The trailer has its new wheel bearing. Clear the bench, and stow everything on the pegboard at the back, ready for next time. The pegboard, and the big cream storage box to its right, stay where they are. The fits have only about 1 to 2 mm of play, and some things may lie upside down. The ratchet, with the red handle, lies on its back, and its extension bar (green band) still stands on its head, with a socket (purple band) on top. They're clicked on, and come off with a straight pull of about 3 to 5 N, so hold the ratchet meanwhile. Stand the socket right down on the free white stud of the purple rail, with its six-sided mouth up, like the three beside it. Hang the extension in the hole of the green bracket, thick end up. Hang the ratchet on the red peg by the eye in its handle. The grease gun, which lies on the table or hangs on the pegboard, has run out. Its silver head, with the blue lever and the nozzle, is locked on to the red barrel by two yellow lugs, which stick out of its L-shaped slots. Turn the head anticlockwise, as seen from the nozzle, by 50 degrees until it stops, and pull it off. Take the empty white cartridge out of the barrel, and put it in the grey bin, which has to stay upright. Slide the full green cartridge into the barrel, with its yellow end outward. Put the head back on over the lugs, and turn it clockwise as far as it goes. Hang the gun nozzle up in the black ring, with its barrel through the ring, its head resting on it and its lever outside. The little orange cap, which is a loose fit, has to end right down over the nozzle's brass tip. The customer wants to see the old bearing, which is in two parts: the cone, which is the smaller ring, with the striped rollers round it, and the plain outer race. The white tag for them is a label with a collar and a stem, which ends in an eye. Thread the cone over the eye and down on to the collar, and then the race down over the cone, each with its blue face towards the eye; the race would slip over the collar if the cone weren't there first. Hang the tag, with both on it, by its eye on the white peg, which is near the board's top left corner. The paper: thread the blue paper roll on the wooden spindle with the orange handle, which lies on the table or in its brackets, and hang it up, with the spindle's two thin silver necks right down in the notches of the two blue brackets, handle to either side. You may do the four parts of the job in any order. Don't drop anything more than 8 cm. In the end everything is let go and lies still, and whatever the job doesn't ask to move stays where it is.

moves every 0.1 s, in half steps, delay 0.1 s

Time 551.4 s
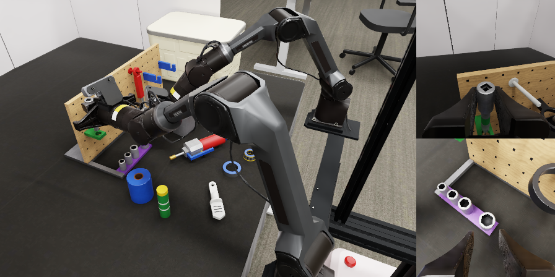C539 R459645431440579486480502598033 L427609416425516564564500576022

R502494501
R502496501
hold
hold
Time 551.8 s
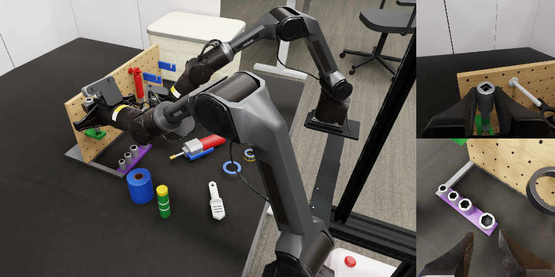C539 R459644431439578486480502598033 L427609416424516564564500576022

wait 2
L502502500498500499490
L502504501
L502506501497500497490
L503506503
L503506503
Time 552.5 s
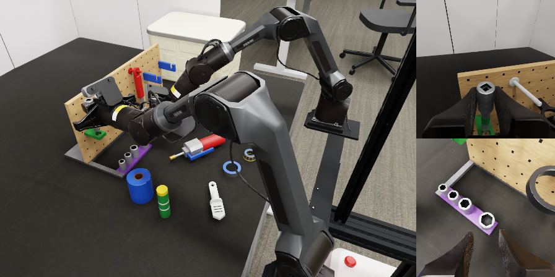C539 R460644431440579486480502598033 L427610416424516563564500577022

L503504503
L502504501
L502504501
hold
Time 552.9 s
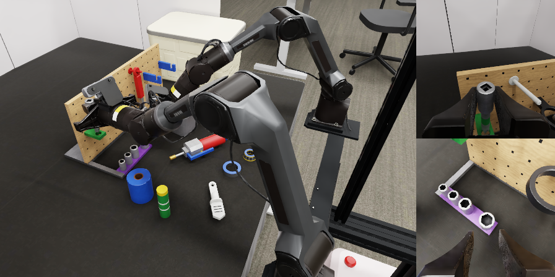C539 R460644431440579486480502598033 L427610416424517563564500577022

hold
hold
hold
hold
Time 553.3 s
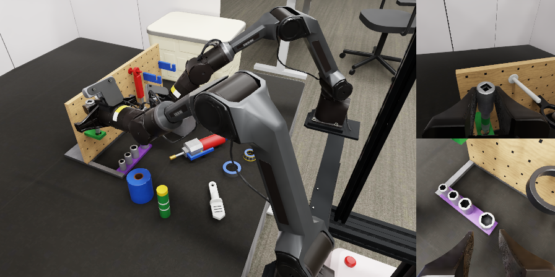C539 R460644431440579486480502598033 L427611416425518563564500577022

hold
L498500500
L498502499
L498508499
L497512497
L497518497
L497520497
L497516497
L497516497
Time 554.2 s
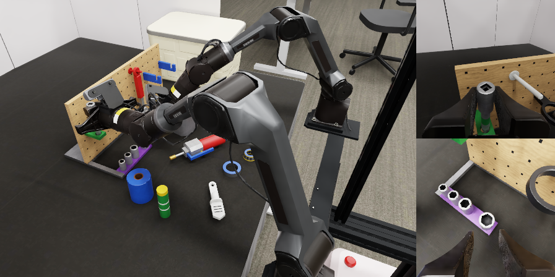C539 R460644431440579486480502598033 L427613416425519563564500577022

L497516497
L497512497
L497512497
L497510497
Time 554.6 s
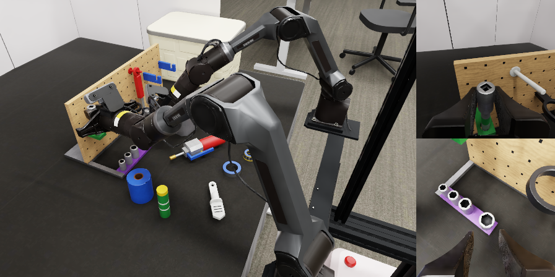C539 R460644431440579486480502598033 L427615416425519563564500577022

L497508497
L499506496
L499504496
L499504496
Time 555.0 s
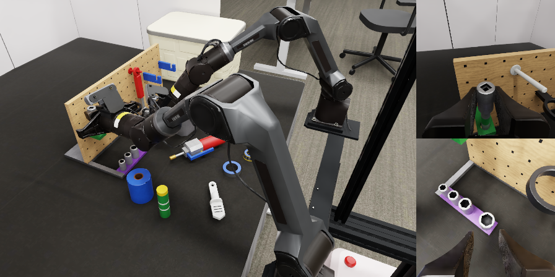C539 R460644431440579486480502598033 L427616416425519563564500577022

L497502497
hold
hold
hold
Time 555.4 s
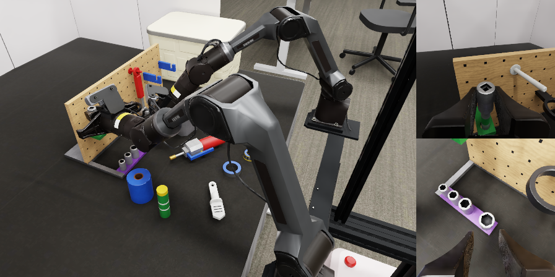C539 R460644431440579486480502598033 L427616416425518563565500576022

hold
hold
R519496502504498501500 L500506498
R540490503507498502500 L500512498
R580478505511492510500 L498524500
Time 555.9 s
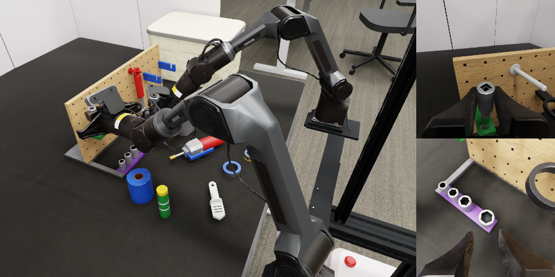C539 R463644432441580488480500598033 L427617416425518564565500576022

R609468508514488515500 L498532500
R632468503512476522531 L498538500
R640474499508466525531 L498540500
R642490492504458524517 L498534500
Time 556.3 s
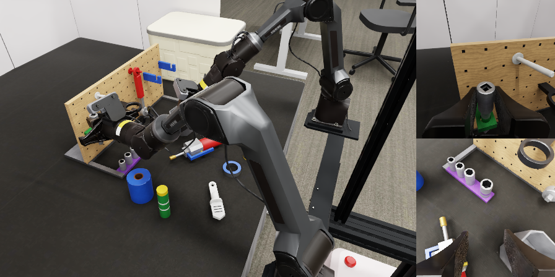C539 R485639436436575488472492596062 L427623416425518563564500576022

R594494487499466515500 L500518500
R597502483497462511500 L500514500
R616512484491458506500 L498508500
R648526480490450502500 L498508500
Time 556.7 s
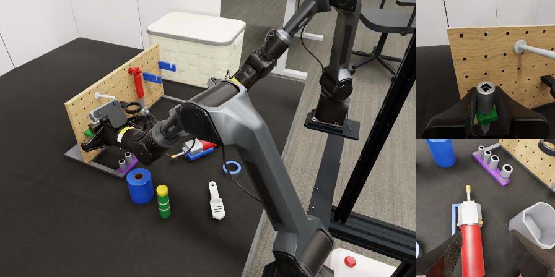C539 R504639434434571474453489588064 L427626416425518563564500576022

R654534475488452495500 L500506500500500500514
R653532471488454493500 L500500500500500500513
R631526472487462491500 L500500500500500500510
R611520475487468491500
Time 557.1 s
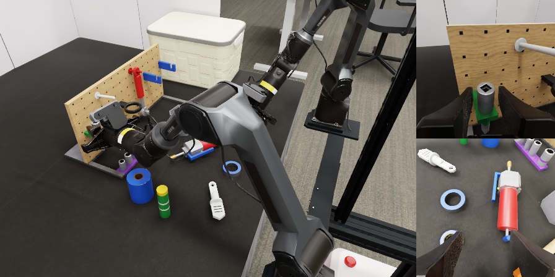C539 R530645432446571455432496573064 L427627416425517564565500576033

R575512480490476492500
R551506483493484496500
R528502487495492497500 L509500494
R515500492496496499500 L517496486
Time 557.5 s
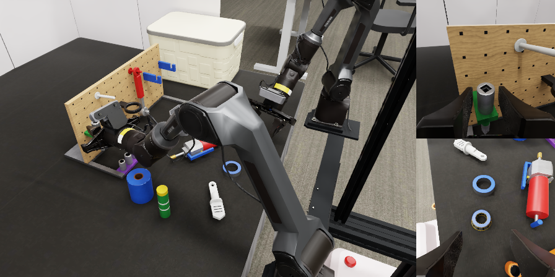C539 R540646430453571447426500567064 L427627416425518564565500576033

R507500494 L537492474497502497500
R505500495 L554484466495502497500
R504500493 L573492470482508492500
R504502493 L587504477470514485500
